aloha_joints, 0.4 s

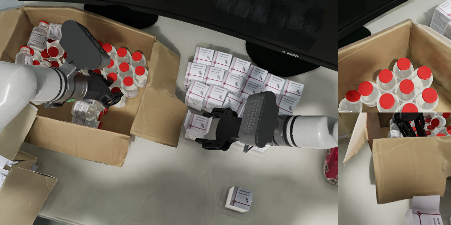R joints 23 105 -102 -70 -102 -60 110, 377 -68 62, 24 68 -69, 94 -33 0, 54. L joints -46 -99 100 59 120 70 -143, 468 135 89, 27 -38 -89, -81 -58 0, 30. Camera 164 24 882, 30 -1 -96, -5 -100 0
[-0.801, -1.720, 1.740, 1.038, 2.088, 1.213, -2.490, 0.49, 0.404, 1.831, -1.787, -1.215, -1.775, -1.041, 1.918, 0.87]

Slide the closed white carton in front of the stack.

[-0.806, -1.752, 1.748, 0.982, 2.095, 1.170, -2.456, 0.50, 0.173, 1.643, -1.716, -1.526, -1.677, -1.182, 1.956, 0.87]
